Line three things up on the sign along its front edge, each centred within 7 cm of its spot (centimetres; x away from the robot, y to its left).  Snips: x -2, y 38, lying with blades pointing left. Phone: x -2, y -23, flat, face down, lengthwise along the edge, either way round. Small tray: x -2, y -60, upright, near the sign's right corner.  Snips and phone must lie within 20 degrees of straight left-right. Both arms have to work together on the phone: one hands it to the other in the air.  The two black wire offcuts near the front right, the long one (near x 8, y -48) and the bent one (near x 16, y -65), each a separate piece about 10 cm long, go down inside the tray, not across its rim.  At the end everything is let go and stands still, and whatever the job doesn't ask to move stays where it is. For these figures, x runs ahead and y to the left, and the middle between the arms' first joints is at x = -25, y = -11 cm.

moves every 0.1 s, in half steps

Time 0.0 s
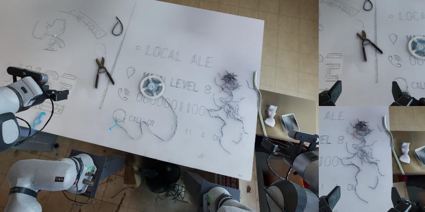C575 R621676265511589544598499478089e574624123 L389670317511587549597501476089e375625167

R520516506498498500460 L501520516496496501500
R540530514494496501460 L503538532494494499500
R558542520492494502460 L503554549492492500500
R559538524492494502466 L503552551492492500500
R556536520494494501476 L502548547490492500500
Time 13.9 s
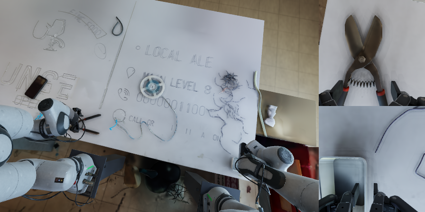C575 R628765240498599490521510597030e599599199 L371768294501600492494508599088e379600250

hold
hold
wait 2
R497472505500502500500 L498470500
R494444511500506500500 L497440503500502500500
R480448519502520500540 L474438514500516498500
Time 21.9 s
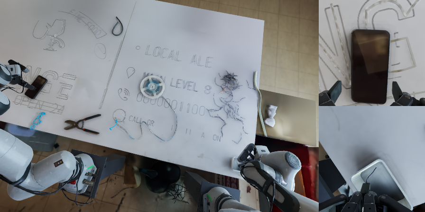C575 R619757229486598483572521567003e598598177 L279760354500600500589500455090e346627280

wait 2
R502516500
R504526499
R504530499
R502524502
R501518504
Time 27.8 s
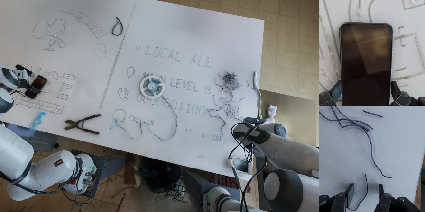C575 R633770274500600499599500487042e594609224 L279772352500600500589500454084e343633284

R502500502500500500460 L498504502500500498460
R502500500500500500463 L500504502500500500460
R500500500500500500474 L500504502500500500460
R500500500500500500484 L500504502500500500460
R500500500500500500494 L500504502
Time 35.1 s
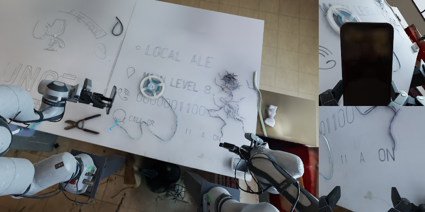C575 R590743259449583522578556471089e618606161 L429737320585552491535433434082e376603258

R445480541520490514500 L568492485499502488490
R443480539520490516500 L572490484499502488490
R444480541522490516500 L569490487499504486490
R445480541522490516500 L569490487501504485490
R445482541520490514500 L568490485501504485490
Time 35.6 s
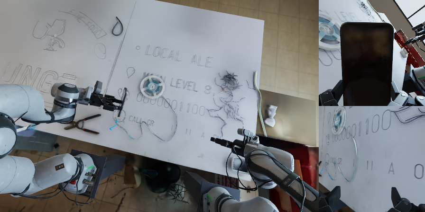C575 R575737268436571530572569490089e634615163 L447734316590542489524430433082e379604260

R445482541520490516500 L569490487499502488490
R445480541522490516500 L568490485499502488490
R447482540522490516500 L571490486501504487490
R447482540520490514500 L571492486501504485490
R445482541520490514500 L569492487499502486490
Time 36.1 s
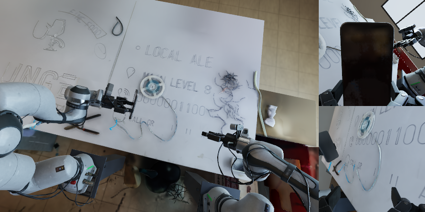C575 R560732278424555534561578511089e651630173 L465731312594531486514428432082e381606265

R445482541520490514500 L568492485499502486490
R447482540520490516500 L568490485499504488490
R448482542522490516500 L571488486499504488490
R448482542521490514500 L571490486499504488490
R445484541520490514500 L568490485501502485490
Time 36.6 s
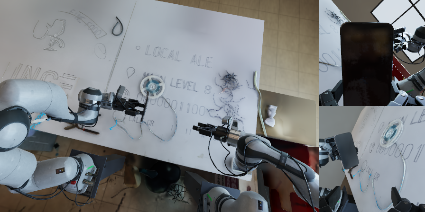C575 R545726287414538534548582532089e662649186 L482728308597520483503428431082e384609271

R447482540520490514500 L571490486501502485490
R448482542520490514500 L569490487499504486490
R447484540520490514500 L570492484499504488490
R447484540520490514500 L571490486499504488490
R446482543520490516500 L570492483499504488490
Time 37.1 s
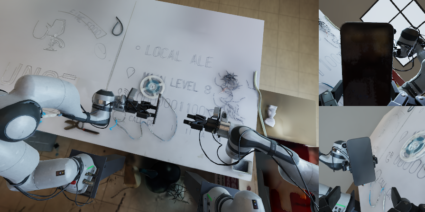C575 R530721297407520530533580550089e665669201 L500724304598508480492428431082e387615279

R447482540520490514500 L568492485499504488490
R471492525512494508500 L541498493500500492490
R476492522511496506500 L532498495501500494490
R478488519512494508500 L531494493499502494490
R471486525512494510500 L539494489498504492490
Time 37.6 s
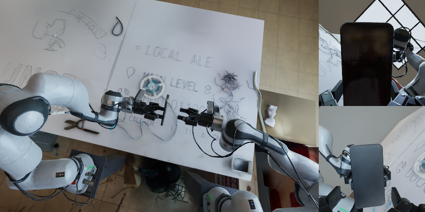C575 R521717303404508526523576561089e663681210 L511722301598501479486429431082e390619284

R476498522508496507500 L529500494
R483496516507498505500 L510502500
R490494512507498505500e493500516
R490496512505498503500e492494518
R488496513505498503500
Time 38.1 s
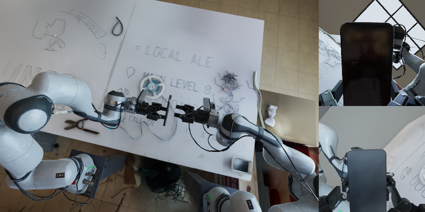C575 R517716306403503523518573566089e661685215 L513722301598500478484429431082e391621285

R488494511504498501500
R492496510505498503500
R492496510505498503500
R493498508e493490516
R497500507e496486511
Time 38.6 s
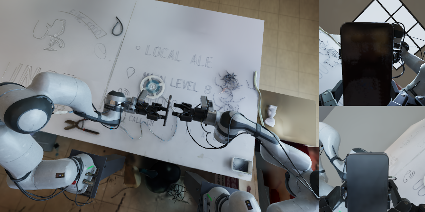C575 R514715308402500521515571568089e659686219 L513723301598500478485429431082e391621285

R503500503
R503498503
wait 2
R495500503
R487498505
R479498507
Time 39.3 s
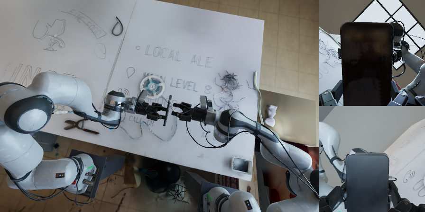C575 R513715308402500521515571568089e659685220 L513723301598500478484429431082e391621285

R477498507
R481500506
R485500507e490490519
R487498507e490486519
R487498507
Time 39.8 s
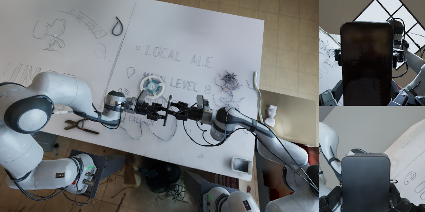C575 R508715309402500522515571568089e656685224 L513723301598500478484429431082e391621285

R488498503
R493502504
R497500503500500502460
R497500503500500500460e496482509
R498500502500500500460e496480509
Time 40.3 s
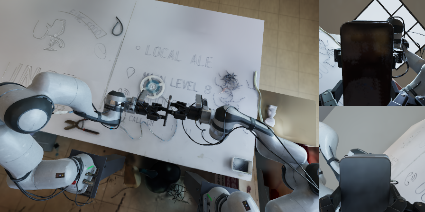C575 R507715310402500522515571568081e655685226 L513723301598500478484429431082e391621285

R496498501500500500460
R496498501500500500460
R498500498500500500460
hold
hold
hold
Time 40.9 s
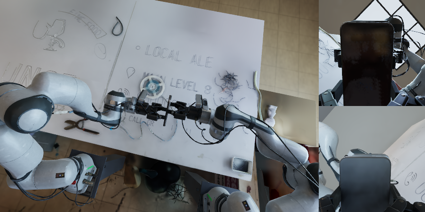C575 R507715310402500522515571568081e655683226 L513723301598500478484429431082e391621285

L500500498500500500514
L500500500500500500508
L500500500500500500508
hold
R505500505 L477502505
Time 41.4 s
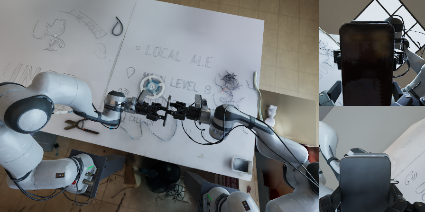C575 R507715309402501521515571568081e655681227 L513723301598500478484429431090e391621285

R503498503 L455502510
R503510487502496491490 L435498512
R507522474504492481490e495418505 L433496511
R510534455505488468490e489378505 L439498509
R512534452506486464490 L441498509
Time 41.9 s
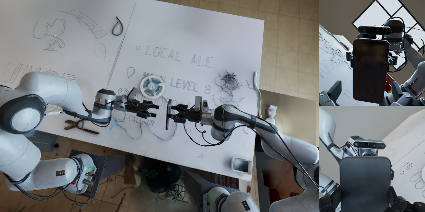C575 R508720304402515516522566572081e653666227 L499723305598500479485429431090e385618283

R512536450506484462490 L439498509
R514540450504486464490 L437498510
R514538452504486464490e461402492 L439498509
R514538450506486464490 L444498508
R514538452506486462490 L468498503
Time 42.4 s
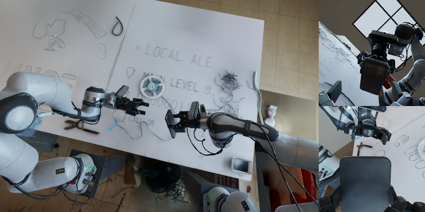C575 R512731290411546505531552579081e643639226 L485723308598500479485429431090e381616281

R514538454506486462490 L489498498
R514538454506486462490 L501500496
R514538454506488464490
R516538453506488464490
R515538456506488462490
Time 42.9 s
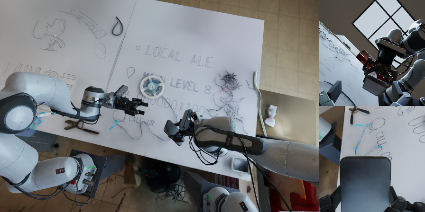C575 R516741278431572498536536586081e622617222 L484723308598500478484429431090e380616281

R515538456506486462490
R512536454506486462490
R514536454506486464490
R517536457506488464490
R515536458506488464490
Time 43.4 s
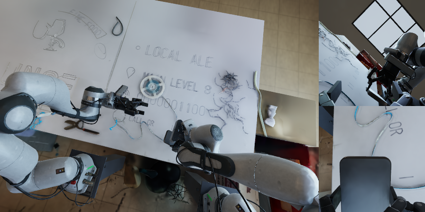C575 R519750265459591495533519592081e596604214 L484723308598500478484429431090e380616281

R515538458508486461490
R515538458508486461490
R515536458508488463490
R518540459507488466490
R519542467507488468490
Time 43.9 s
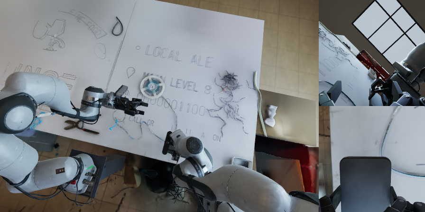C575 R522758254487599497526506596081e580602209 L484723308598500478484429431090e380616281

R514536472507490474490e550528577
R511540477507492478490e554538588
R512542487508494482490e557544590
R509542496506496489490e555548590
R507536503505498493490e547546576
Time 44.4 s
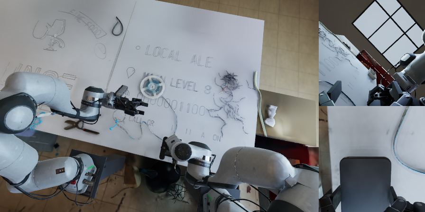C575 R524766250500600499522501598081e589608224 L484723307598500478484429431090e380616281

R501520506
R497510503
R496510501
R498516500e530530534
R500512502e543532536
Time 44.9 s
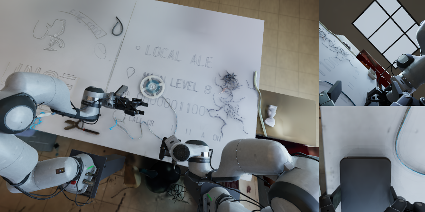C575 R524770250501600500521500598081e593614232 L484723307598500478484429431090e380616281

R499510504
R498506502
R494504499502500500514e524520517
R498504500502500500509e540528522
R499502504500500502509
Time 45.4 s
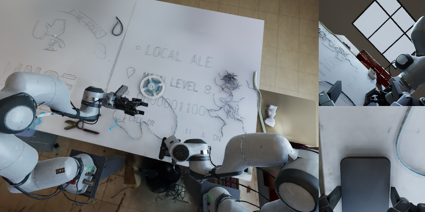C575 R524771250501600500522500598088e600619237 L484723307598500478484429431090e380616281

hold
hold
hold
hold
hold
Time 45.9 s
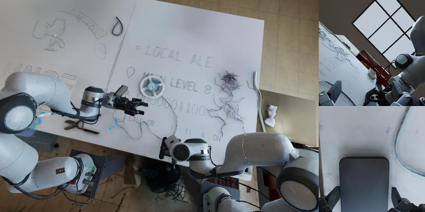C575 R524771251501600500522500598089e602619237 L484723307598500478484429431090e380616281

hold
hold
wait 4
R500472500
R500444500
R506408499e545454427
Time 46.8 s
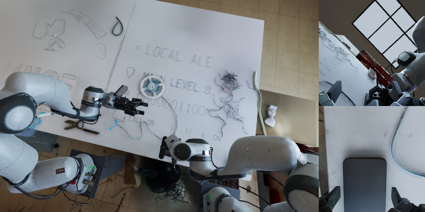C575 R523764251499600500521500598089e605617232 L484723307598500478484429431090e380616281

R507396494e562462419
R505404497
R505422497
R502462491
R503488493
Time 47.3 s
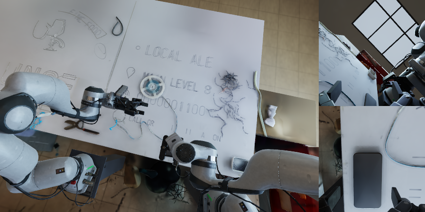C575 R524746251500600500522500598089e617613220 L484723307598500478484429431090e380616281

R503504495
hold
hold
hold
hold
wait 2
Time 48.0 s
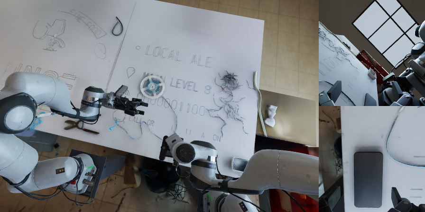C575 R524746251500600500521500598089e617612220 L484723307598500478484429431090e380616281

hold
hold
hold
hold
hold
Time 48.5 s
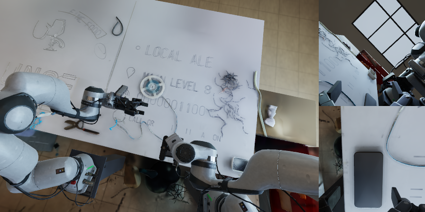C575 R524746251500600500521500598089e617612220 L484723307598500478484429431090e380616281

hold
hold
hold
hold
hold
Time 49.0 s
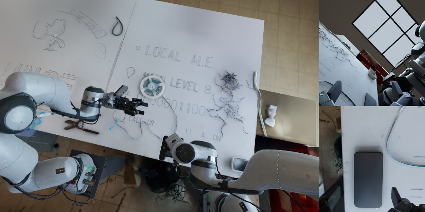C575 R524746251500600500521500598089e617612220 L484723307598500478484429431090e380616281

done
